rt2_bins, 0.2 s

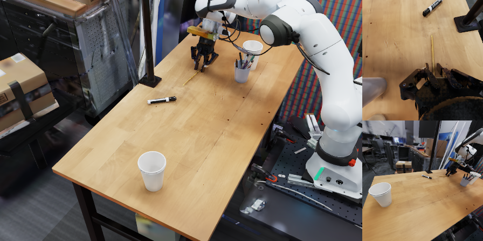R 666 -165 22, -3 51 -86, 100 -1 -4, 29. Camera -50 1011 989, 42 -60 -69, -82 -57 0

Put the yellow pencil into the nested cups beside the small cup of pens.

0 128 128 125 128 128 128 166
